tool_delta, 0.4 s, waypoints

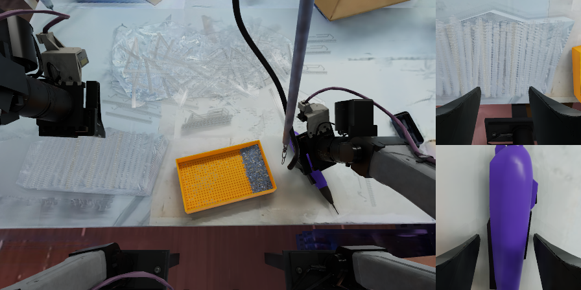R 243 599 222, -22 88 42, 91 2 42, 62. L -272 428 221, 1 93 38, 100 0 -1, 55. Camera 622, 0 92 40, 100 0 0

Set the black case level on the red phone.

R534570435494499505524 L500500500500500500501
